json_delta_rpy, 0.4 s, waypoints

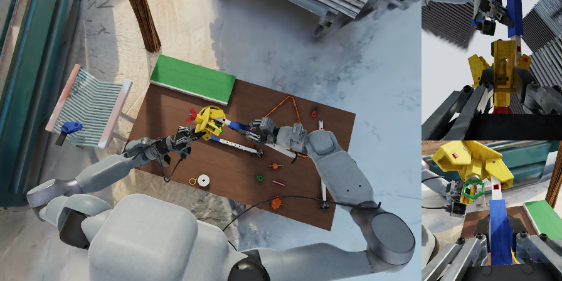R 434 -74 496, 1 95 -32, 100 -3 -6, 21. L 382 27 503, 44 -76 47, 84 16 -52, 22. Camera 115 -83 1541, 23 7 -97, 30 -95 0

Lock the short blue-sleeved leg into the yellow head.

{"right": {"position": {"x": -1.1, "y": 1.6, "z": 1.7}, "rotation": {"roll": 0.2, "pitch": -0.2, "yaw": 0.2}, "grip": 0.00}, "left": {"position": {"x": -1.4, "y": -1.3, "z": 0.0}, "rotation": {"roll": 0.0, "pitch": 0.0, "yaw": -0.2}, "grip": 0.00}}
